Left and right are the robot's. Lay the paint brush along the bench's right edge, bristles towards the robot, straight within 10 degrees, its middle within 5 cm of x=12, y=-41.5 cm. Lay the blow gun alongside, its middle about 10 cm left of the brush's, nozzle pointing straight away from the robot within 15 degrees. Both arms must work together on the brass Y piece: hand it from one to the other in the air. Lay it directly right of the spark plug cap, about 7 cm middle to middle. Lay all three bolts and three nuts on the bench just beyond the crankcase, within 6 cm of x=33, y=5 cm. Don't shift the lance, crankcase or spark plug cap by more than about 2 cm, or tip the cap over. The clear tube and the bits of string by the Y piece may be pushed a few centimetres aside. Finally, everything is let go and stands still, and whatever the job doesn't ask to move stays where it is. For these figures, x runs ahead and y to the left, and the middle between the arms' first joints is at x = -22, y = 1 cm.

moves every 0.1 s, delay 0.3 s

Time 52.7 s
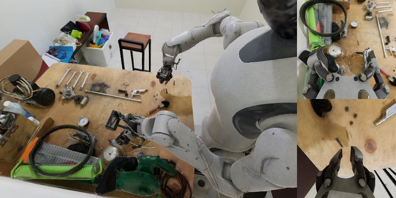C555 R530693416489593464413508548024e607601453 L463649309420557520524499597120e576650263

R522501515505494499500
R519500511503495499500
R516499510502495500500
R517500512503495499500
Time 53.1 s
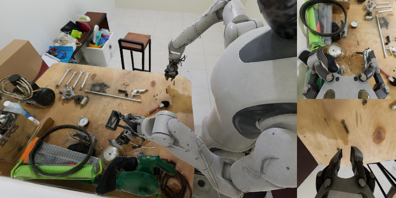C555 R541693425491595470407503538024e604580456 L463649309420557520524499597120e576650263

R512500509502496500500
R507500504
R505499503501499500500
R504499503501498501500
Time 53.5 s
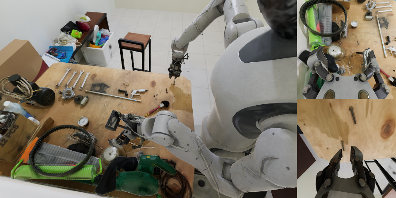C555 R547693429493596473405502531024e602572455 L463649309420557520524499597120e576650263

R505499503
R505499503501498501500
R505499503
R506499503501498500500
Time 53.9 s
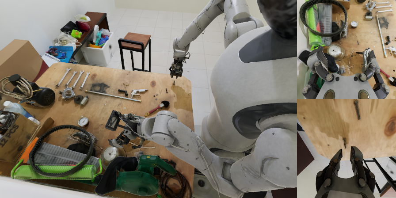C555 R550693431493597475404501529024e601569455 L463649309420557520524499597120e576650263

R503499502
hold
hold
hold
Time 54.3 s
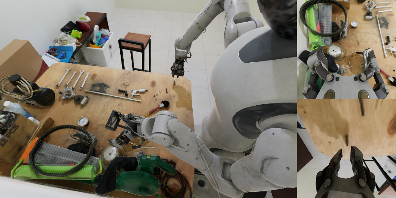C555 R552693433494597476403500526024e601567454 L463649309420557520524499597120e576650263

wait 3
R498509496
R497517492499501500500
R498522490
R498522491
R498517493
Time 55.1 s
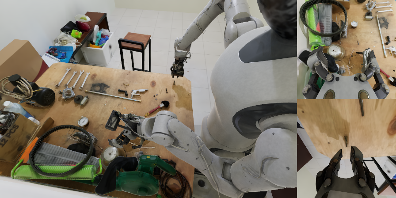C555 R551695432493597476403500526024e601569455 L463649309420557520524499597120e576650263

R499512495
R500507498500501500476
R501503499500501500476
R500501500500501500489
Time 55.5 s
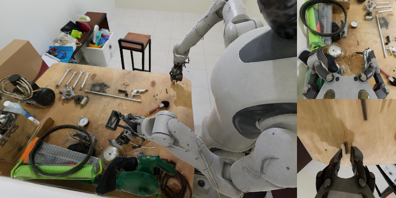C555 R550702429493597476403500526024e604579456 L463649309420557520524499597120e576650263

hold
hold
hold
R501492500
